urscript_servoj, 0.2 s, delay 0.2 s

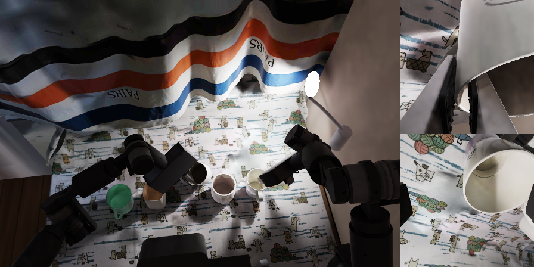R joints 47 96 81 95 -137 -35 -65, 394 -307 141, 26 22 -94, -49 87 7, 86. L joints -148 -103 156 -68 -62 79 -99, 407 -31 109, -7 -46 -88, 50 -78 37, 8. Camera -46 -44 1233, 49 -3 -87, -11 -99 -2
servoj([0.8234, 1.6691, 1.4062, 1.6603, -2.3875, -0.6170, -1.1337]) # right
rq_move(0) # right
servoj([-2.5820, -1.8042, 2.7216, -1.1862, -1.0742, 1.3762, -1.7245]) # left
rq_move(232) # left

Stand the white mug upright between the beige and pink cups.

servoj([-2.6529, -1.7935, 2.7202, -1.1335, -1.3020, 1.4891, -2.0596]) # left
rq_move(255) # left
